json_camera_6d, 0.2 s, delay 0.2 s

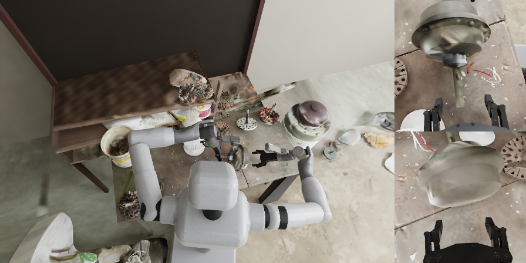R 338 164 1367, -83 17 53, 12 -88 46, 71. L 130 125 1291, 33 48 81, 3 86 -52, 68. Camera 1324, 1 -52 -85
{"right": {"position": [0.338, 0.164, 1.367], "rotation": [-0.546, -0.447, -0.709, 0.115, -0.878, 0.464], "gripper": 0.071}, "left": {"position": [0.130, 0.125, 1.291], "rotation": [0.945, -0.190, -0.268, 0.026, 0.857, -0.515], "gripper": 0.068}}

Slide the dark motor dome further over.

{"right": {"position": [0.335, 0.169, 1.382], "rotation": [-0.523, -0.482, -0.703, 0.130, -0.860, 0.493], "gripper": 0.072}, "left": {"position": [0.139, 0.129, 1.297], "rotation": [0.945, -0.188, -0.268, 0.024, 0.857, -0.515], "gripper": 0.069}}
